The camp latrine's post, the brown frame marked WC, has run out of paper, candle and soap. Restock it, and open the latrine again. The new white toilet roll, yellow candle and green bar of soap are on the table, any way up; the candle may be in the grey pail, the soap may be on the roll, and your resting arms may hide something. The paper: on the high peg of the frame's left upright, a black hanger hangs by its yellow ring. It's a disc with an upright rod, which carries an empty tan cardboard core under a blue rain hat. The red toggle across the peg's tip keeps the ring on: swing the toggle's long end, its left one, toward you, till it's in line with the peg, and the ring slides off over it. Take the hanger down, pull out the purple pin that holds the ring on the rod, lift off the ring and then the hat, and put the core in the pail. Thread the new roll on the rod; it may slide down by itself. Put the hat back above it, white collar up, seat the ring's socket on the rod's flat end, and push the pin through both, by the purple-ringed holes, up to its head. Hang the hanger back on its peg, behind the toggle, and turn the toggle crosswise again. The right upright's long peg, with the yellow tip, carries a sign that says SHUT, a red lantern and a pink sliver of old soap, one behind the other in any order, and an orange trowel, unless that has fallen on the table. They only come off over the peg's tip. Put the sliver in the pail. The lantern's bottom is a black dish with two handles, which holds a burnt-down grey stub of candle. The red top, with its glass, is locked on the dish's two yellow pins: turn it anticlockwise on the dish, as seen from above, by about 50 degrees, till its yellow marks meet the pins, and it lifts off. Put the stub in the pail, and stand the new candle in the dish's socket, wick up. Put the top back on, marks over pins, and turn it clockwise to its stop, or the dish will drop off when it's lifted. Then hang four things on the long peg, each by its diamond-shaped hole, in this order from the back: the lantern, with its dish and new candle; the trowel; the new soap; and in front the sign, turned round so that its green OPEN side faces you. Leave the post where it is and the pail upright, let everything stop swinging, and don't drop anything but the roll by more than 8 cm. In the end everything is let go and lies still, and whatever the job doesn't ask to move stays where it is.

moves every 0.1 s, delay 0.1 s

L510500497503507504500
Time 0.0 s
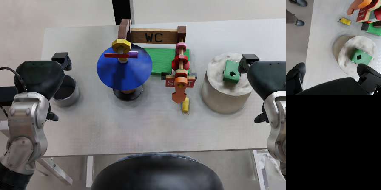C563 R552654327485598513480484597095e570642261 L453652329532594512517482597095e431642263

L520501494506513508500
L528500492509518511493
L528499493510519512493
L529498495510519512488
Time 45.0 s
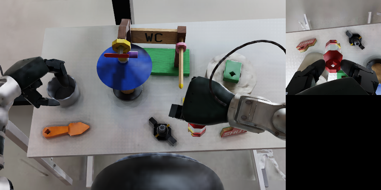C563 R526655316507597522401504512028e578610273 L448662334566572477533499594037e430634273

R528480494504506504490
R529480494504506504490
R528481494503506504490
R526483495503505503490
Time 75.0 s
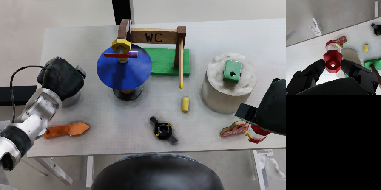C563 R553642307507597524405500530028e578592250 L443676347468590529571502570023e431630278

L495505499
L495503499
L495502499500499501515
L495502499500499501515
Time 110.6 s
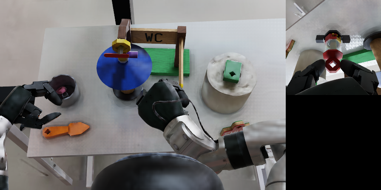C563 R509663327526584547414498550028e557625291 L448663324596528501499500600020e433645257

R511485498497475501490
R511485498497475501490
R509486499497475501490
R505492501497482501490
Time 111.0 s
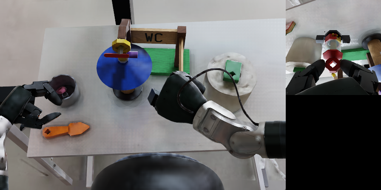C563 R515657328512584553403500523028e568615286 L448663324596528501499500600020e433645257

R503497505497490501490
R501498507498495502490
R503497509499498501490
R503497507
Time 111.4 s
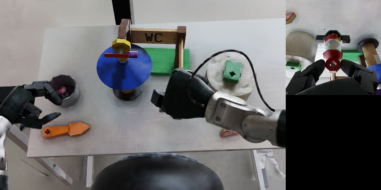C563 R515656329504585552400500507028e570610285 L448663324596528501499500600020e433645257

R502498505
R501497503
R501497503
R501497503
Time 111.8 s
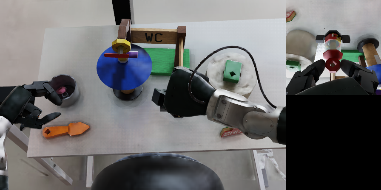C563 R515656329503586552400500506028e570610285 L448663324596528501499500600020e433645257

R501497503
R501498503
R502499502
R502499502
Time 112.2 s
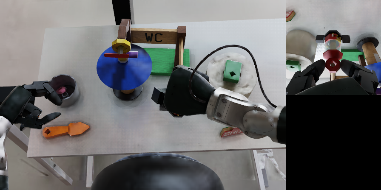C563 R515655330503586552400499507028e570610285 L448663324596528501499500600020e433645257

hold
hold
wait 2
R499500502499498501490
R499501504498496501490
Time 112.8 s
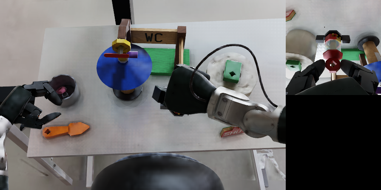C563 R516655330503586552400499507028e570610285 L448663324596528501499500600020e433645257

R499501507498497500490
R499501508
R499500510
R499500513
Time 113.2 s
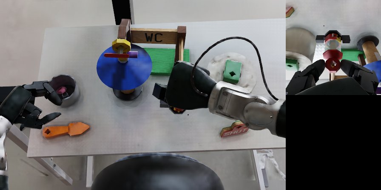C563 R516655333501587550400499505028e569609286 L448663324596528501499500600020e433645257

R499499519
R500500523
R502499526
R502499527
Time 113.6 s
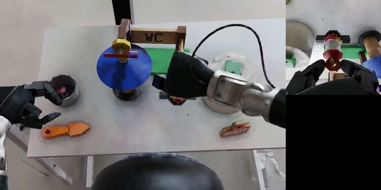C563 R516655339501587550400499504028e566609289 L448663324596528501499500600020e433645257

R502499527
R502499525
R502499518
R502499514
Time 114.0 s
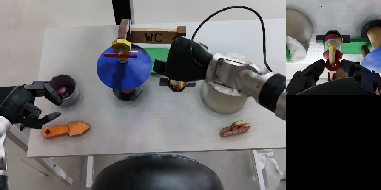C563 R516655348501587550400498504028e561610292 L448663324596528501499500600020e433645257

R501499513
R501499513
R501499511
R501500509
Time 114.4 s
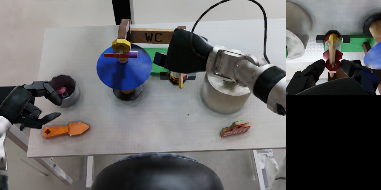C563 R516655352501587550400498504028e558611294 L448663324596528501499500600020e433645257

R501499506
R500500506
R500502507
R500501507
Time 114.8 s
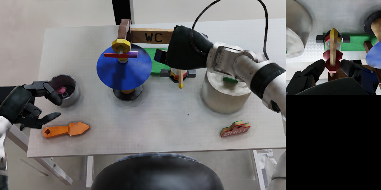C563 R517656354501587550400498505028e556611295 L448663324596528501499500600020e433645257

R500501503
hold
hold
hold
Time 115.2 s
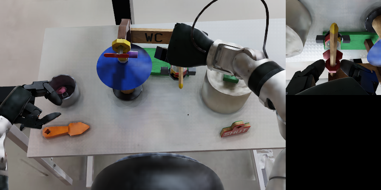C563 R517656356500587550400498505028e555612296 L448663324596528501499500600020e432645257

R499501500500499500524 L492505498499499507506
R499501499500500500524 L484511497498498515506
R499501499500500500520 L479515495497497521512
R500501499500500500512 L479516494497497523511
R501498501500501500509 L478516494497497523516
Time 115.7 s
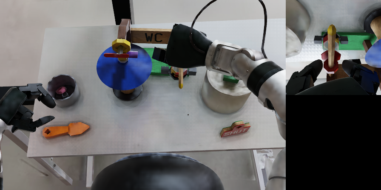C563 R516656355500587550400498504039e554612296 L442666323590543503496501600023e431643256

R500496501500501500507 L478516495497497523513
R501487495500501500506 L477516495497496523517
R501479488499501500505 L477517494497496523514
R506476480496507503505 L476517494497496523512
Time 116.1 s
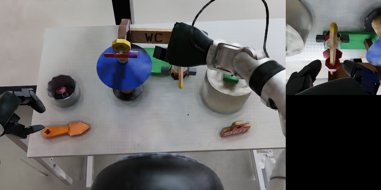C563 R517654355502587550400499505042e556610295 L434671321575566504492502600034e429641254

R511477477493512505505 L476516495497496523509
R520486477491516506500 L485518496497497521507
R525495479491516506500 L493521497497497518506
R519500486494512504500 L498517498498498513505
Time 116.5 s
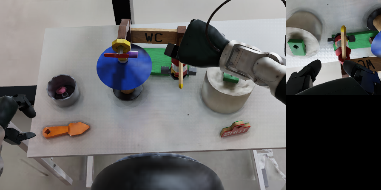C563 R525647348506590542402496522042e566605289 L428677320556583505488503599039e428640253

R522503488494512503500 L503517498499499507505
R528506488493514503500 L506518499500500503505
R527506490494513503500 L506516500500500501505
R526505489494513503500 L502510499499500502505
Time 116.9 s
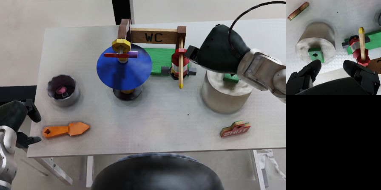C563 R535649343509594533408495539043e572604283 L430682320550586505487502599039e430642253

R529504486494515503500 L500505499499500502505
R526503488495513503500 L499503499499500501505
R523504489495512503500 L499502500500499501505
R522504489495511502500 L499502499500499501505
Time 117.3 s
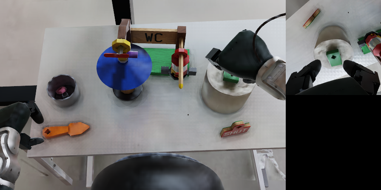C563 R545650339511596525416496554043e576604277 L431684320549587504487503599039e430643253

R523504489495512502500 L499501499500500501505
R517503491496509502500 L499501499500500501505
R513504492496507501500 L499501499500500500505
R512504493497506501500 L499500499500500500505
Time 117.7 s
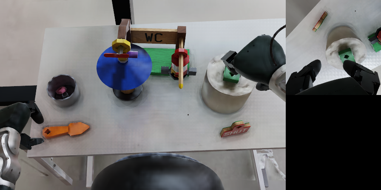C563 R552651336512597519423497564043e577603273 L430684320549587504487502599039e430643253

R511504494497505501500 L499500499500500500505
R511504494497504500500 L499500500500500500505
R510503495497504500500 L499500500500500500505
R510504495498504500500 L499500500500500500505
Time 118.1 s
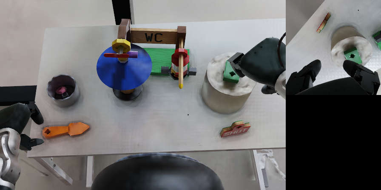C563 R555651334512598516427498568043e578602271 L430685319549587504487503599039e430643253

R510504495498504500500 L500499501500500500505
R509504495498504500500 L500499501500500500505
R506503496499503500500 L500499501500499500505
R504503497
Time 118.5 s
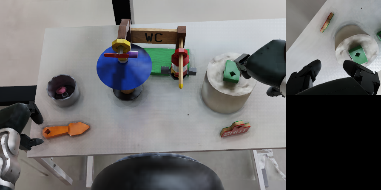C563 R558652333512598514430498571043e579602270 L430685319549587504487503599039e430643253

R502502497
R502502498
R502502498
R502502498
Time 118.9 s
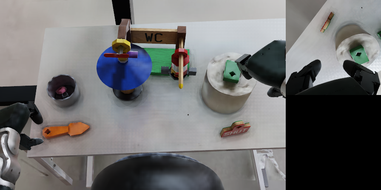C563 R558652333512598513431499572043e579602270 L430684320549587504486503599039e430643253

R501501498
hold
hold
hold
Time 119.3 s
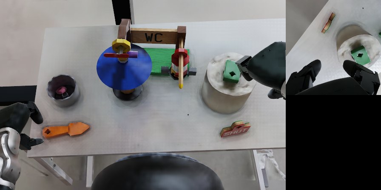C563 R558652332512598513431499572043e579602270 L430684320549587504486503599039e431643253

hold
L503504499
L506507499
L506508498500501500500
L505508499
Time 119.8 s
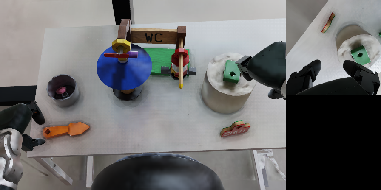C563 R558652332512598513431499572043e579602269 L431685320549587505486502599040e431644253

L504508500
L504509500
L504507501500501501496
L503505501
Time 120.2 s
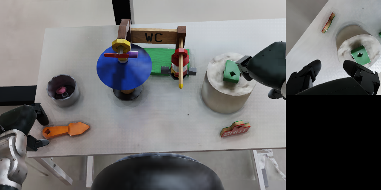C563 R558652332512598513431499572043e579602269 L433688320549587505487502599040e432645253

L502504500499501500495
L502504500
L502504500
L501503499
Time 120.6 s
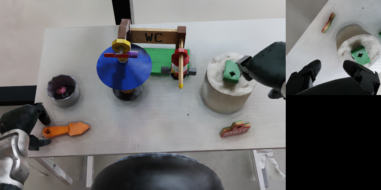C563 R558652332512598513431499572043e579602269 L434688320549587504487502599038e433645254

L500502499
L501502499
L500502499
hold
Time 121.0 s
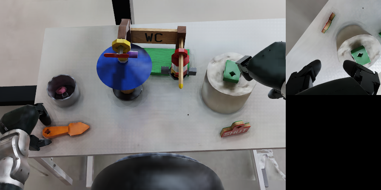C563 R558652332512598513431499572043e579602269 L434689320549587504488503599038e433646254

L500501499500500500465
L500500500500500500465
L500500500500500500477
L500500500500500500479
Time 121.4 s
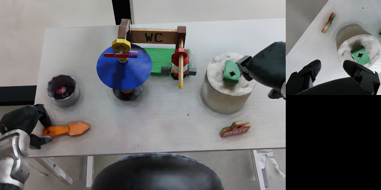C563 R558652332512598513431499572043e579602269 L434689320549587504488503599025e433646254

L500500500500500500479
L500500500500500500479
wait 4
L500490500
L500480500
L506472500503504505490
L512470501506508509490
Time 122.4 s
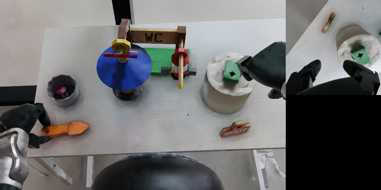C563 R558652332512598513431499572043e579602269 L434686320548588503489503599025e432645253

L521474502508512513490
L527478504509514516490
L531482504509516516490
L532484503509516516490
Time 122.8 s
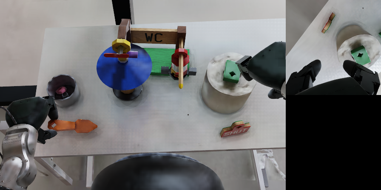C563 R558652332512598513431499572043e579602269 L442677321536593505504494600025e430643252

L533484503510516516490
L534485502510516515490
L533486501511517514490
L533486500511517513490
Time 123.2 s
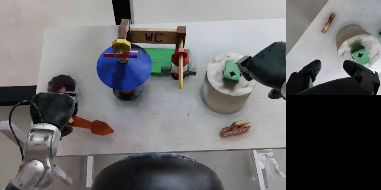C563 R558652332512598513431499572043e579602269 L453672321520597509526485596025e431644254

L532486500512517513490
L532485500512517513490
L531487500512518512490
L530488500512518512490
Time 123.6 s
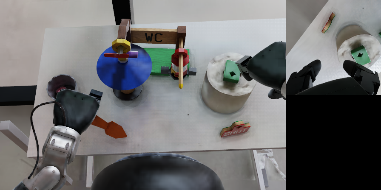C563 R558652332512598513431499572043e579602269 L464668322508598520548479585025e432644256

L529489501513517512490
L529489502514517512490
L530491503514517512490
L531492503514516512490
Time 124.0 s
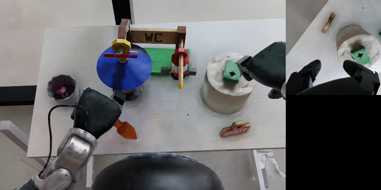C563 R558652332512598513431499572043e579602269 L474664322500594533567475570025e433645260

L531494503514516512490
L531494503514516512490
L533494502514516512490
L534493502514515511490
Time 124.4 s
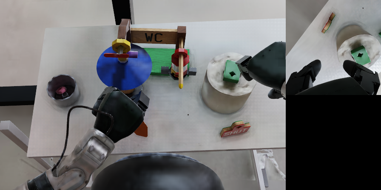C563 R558652332512598513431499572043e579602269 L485662324496587549583475550025e436646264

L535493500514515511490
L536493499514515512490
L537493498515515512490
L536493498515515512490e512492527
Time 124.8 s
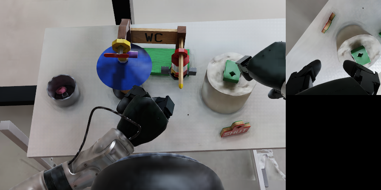C563 R558652332512598513431499572043e579602269 L497659324496577564593480530025e440647271

L523496498510510508490e506490522
L520497497509509507490
L521498497509508506490
L520495499509508506490
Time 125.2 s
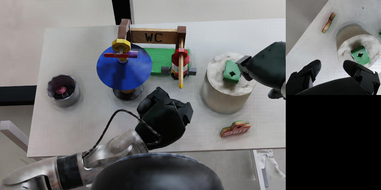C563 R558652332512598513431499572043e579602269 L506657324497567574598488514025e443643278

L517498499508507506490
L514498501508507506490
L513496503509507506490
L511498502507506505490
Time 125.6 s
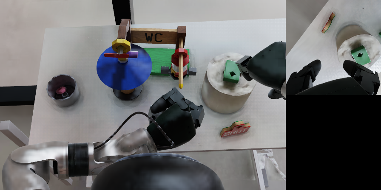C563 R558652332512598513431499572043e579602269 L512656324499558581600496504025e446638286

L507497501504503502490
L506496504504502501490
L505495506504502501490e507488511
L506494509505503501490e508485513
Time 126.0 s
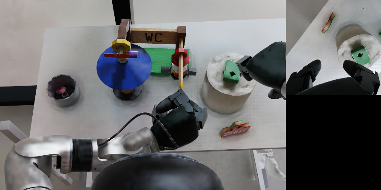C563 R558652332512598513431499572043e579602269 L514656325500554584600501499025e448636288

L505497508503502501490
L502501505
L502498503
L502496502
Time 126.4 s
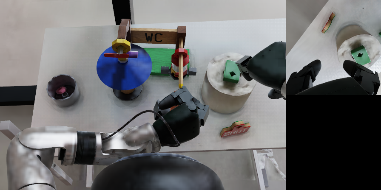C563 R558652332512598513431499572043e579602269 L515656327501551586600503497025e449633291

L502495502
L502495502
L502496502
L501497501
L501498501
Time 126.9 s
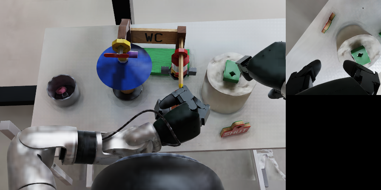C563 R558652332512598513431499572043e579602269 L515655327502551586600503497025e450632292

hold
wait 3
L500500502
L500501504500501500490
L500501507
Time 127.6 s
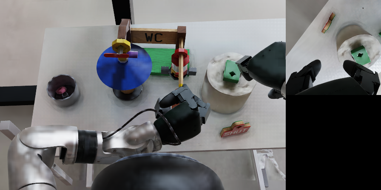C563 R558652332512598513431499572043e579602269 L515655328502550586600502497025e450632292

L500501508e504491506
L500500506e505489507
L499502505
L499503506
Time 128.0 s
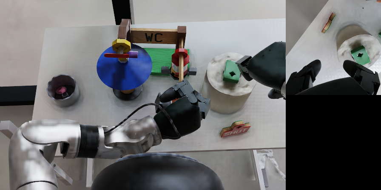C563 R558652332512598513431499572043e579602269 L515654330502550587600502496025e451630293

L500503505
L499502503
Le502495503
Le502495503
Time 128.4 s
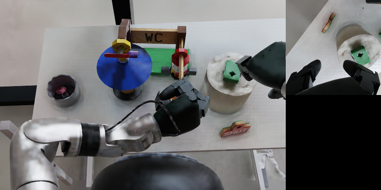C563 R558652332512598513431499572043e579602269 L515655331503550586600502496025e452629294

L499502500
L499502500
hold
hold
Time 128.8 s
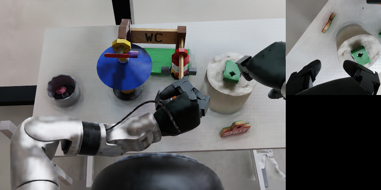C563 R558652332512598513431499572043e579602269 L515655332503550586600502496025e452628294

hold
hold
L501499510
L501499519
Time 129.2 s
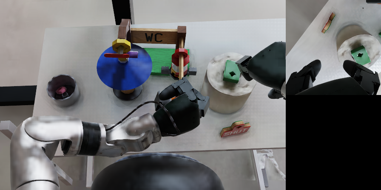C563 R558652332512598513431499572043e579602269 L515655332503551586600502496025e452628294

L501499524
L501499522
L501499519
L500499512
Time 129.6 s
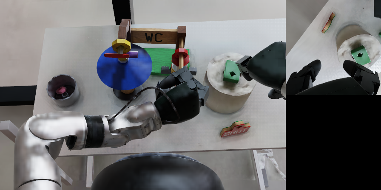C563 R558652332512598513431499572043e579602269 L516656339503551586600502496025e454628295

L500498510
L500499509
L501499510
L500499510
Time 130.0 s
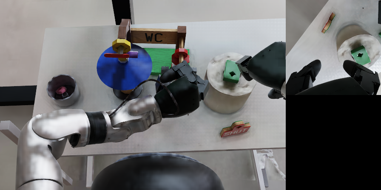C563 R558652332512598513431499572043e579602269 L516656342503551586600502496025e456628295

L500499508
L500502505
L500505504
L500504503
